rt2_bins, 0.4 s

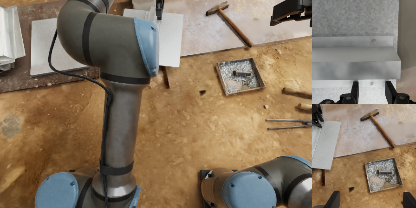R 379 -314 438, 48 0 -88, -2 -100 -1, 87. L 790 -28 73, 0 0 -100, 99 -13 0, 40. Camera 57 0 758, 35 -1 -94, 0 -100 1

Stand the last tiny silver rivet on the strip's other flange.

0 128 128 128 128 128 128 1 109 128 176 128 128 128 0
